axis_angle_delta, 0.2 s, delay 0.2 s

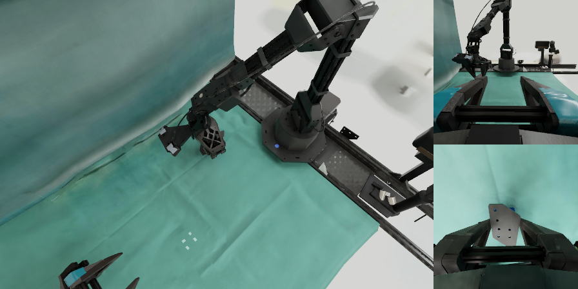R 153 -229 35, -1 -5 -100, 98 -21 0, 46. L 2 118 173, 1 -98 22, -100 -1 0, 56. Camera -119 -17 689, 34 -31 -89, -68 -74 0

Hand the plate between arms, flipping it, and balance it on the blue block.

right position: 0.0 -0.1 0.0; rotation: -0.79 0.27 0.55 0.3; gripper: 5.6
left position: 0.0 0.0 0.0; rotation: -0.79 0.04 0.61 0.1; gripper: 5.6
